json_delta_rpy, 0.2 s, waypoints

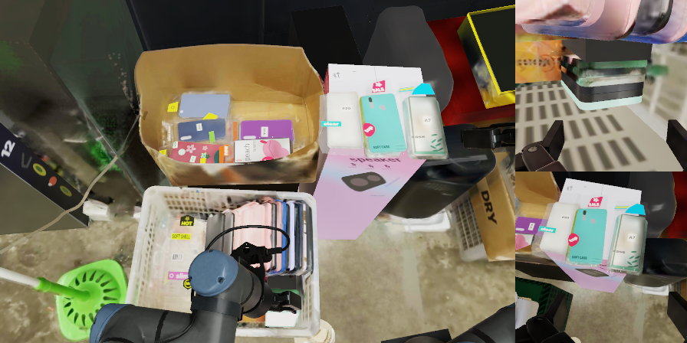R 370 -378 1185, 51 -1 -86, -1 -100 0, 88. L 185 5 828, -17 -35 -92, -13 -92 37, 87. Camera 110 58 1762, 40 -7 -91, -17 -98 0

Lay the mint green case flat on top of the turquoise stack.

{"left": {"position": {"x": -4.6, "y": -4.4, "z": -13.9}, "rotation": {"roll": 0.0, "pitch": 0.0, "yaw": 0.1}}}
